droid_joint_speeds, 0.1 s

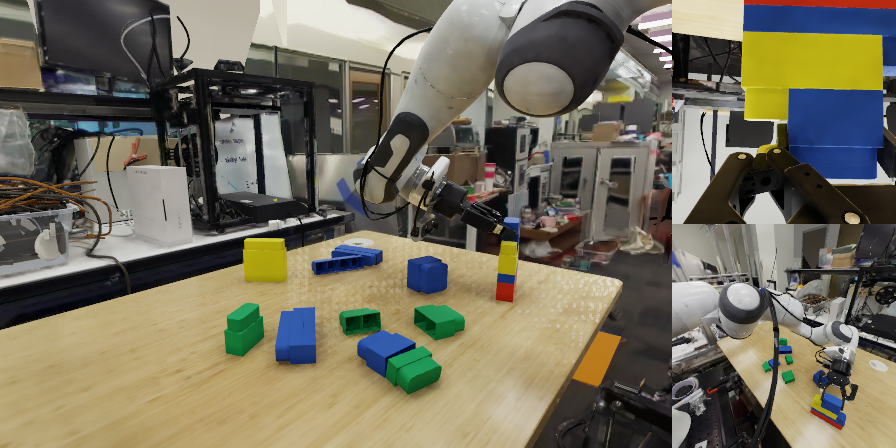R joints 13 83 -44 -52 5 73 131, 507 -239 129, -82 -39 -41, 44 -90 -3, 63. Camera 106 499 316, 79 -58 -21, -59 -81 -1

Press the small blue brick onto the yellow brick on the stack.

[0.09, -0.15, -0.15, -0.05, -0.24, -0.35, -0.08, 0.73]
